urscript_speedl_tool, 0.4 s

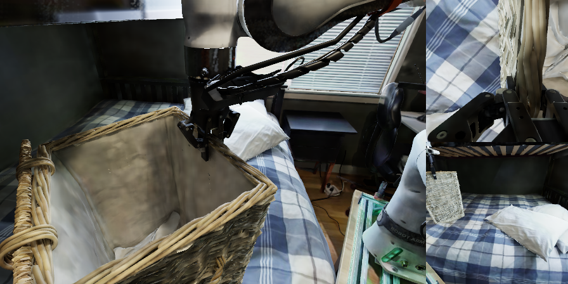R -4 265 384, 0 100 0, -84 0 -55, 20. Camera 736, 0 53 85, 100 -1 0

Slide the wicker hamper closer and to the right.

speedl(in_tool([-0.019, -0.113, -0.015, 0.02, 0.00, -0.14]), a=5)
rq_move(255)
